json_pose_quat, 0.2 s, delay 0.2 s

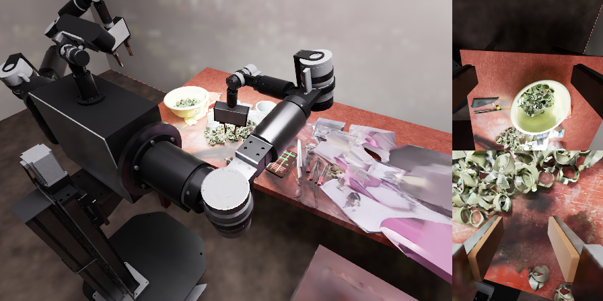R 482 -116 96, 17 14 -98, 37 -92 -6, 37. L 426 455 314, 21 3 -98, 96 19 21, 74. Camera -273 -624 872, 58 41 -70, 58 -82 0
{"right": {"position": [0.482, -0.116, 0.096], "rotation": [0.051, -0.976, -0.187, -0.095], "gripper": 0.037}, "left": {"position": [0.426, 0.455, 0.314], "rotation": [0.070, 0.630, 0.769, 0.079], "gripper": 0.074}}

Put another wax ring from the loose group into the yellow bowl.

{"right": {"position": [0.419, -0.244, 0.058], "rotation": [-0.003, -0.996, -0.087, 0.000]}}
